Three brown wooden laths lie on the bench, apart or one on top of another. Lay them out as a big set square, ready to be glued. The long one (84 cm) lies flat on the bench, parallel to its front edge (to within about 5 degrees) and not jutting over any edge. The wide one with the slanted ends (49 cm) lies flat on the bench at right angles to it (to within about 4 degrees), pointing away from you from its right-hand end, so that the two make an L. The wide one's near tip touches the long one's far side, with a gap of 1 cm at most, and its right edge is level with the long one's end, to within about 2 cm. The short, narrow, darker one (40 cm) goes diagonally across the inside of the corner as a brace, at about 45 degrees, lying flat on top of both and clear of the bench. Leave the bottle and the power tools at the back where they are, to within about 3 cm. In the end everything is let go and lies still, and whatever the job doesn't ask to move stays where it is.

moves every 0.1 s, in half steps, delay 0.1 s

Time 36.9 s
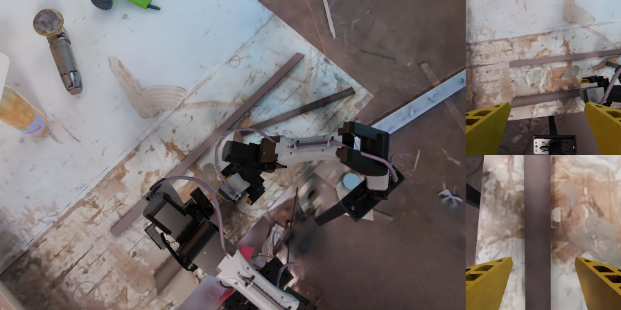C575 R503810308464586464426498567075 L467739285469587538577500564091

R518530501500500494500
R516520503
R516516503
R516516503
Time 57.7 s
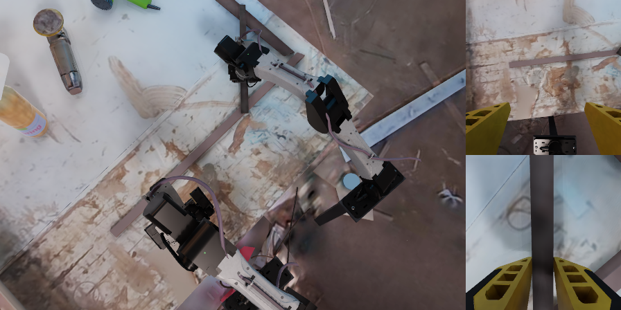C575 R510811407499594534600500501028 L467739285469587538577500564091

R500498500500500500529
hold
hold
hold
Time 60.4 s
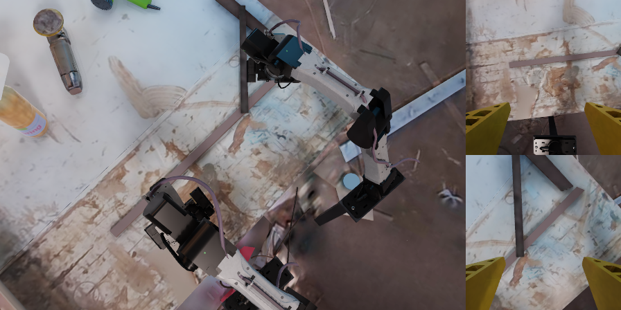C575 R529772388501594534600498501093 L467739285469587538577500564091

hold
hold
hold
hold
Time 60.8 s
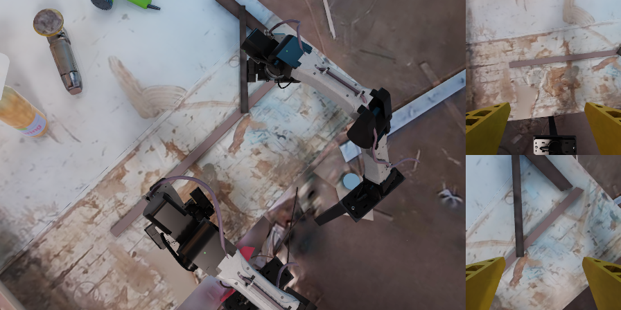C575 R529771388501594534600498501093 L467739285469587538577500564091

hold
hold
hold
hold
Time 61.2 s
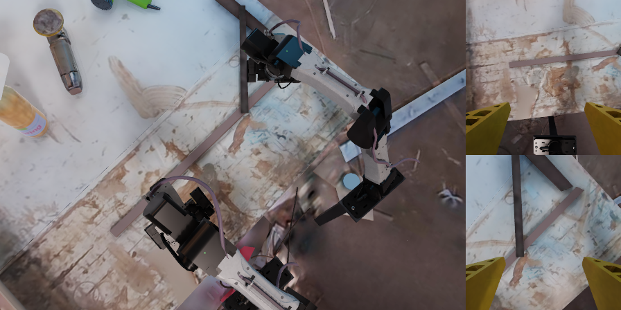C575 R529772388501594534600498501093 L467739285469587538577500564091

hold
hold
hold
hold
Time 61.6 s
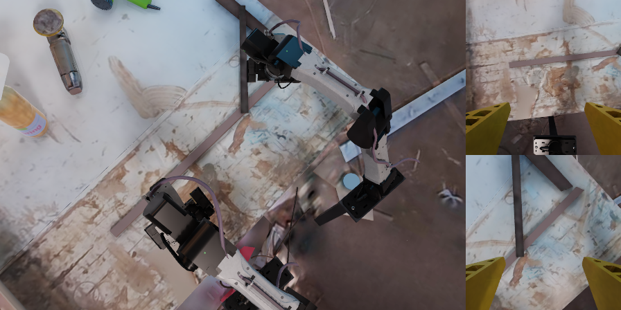C575 R529772388501594534600498501093 L467739285469587538577500564091

done
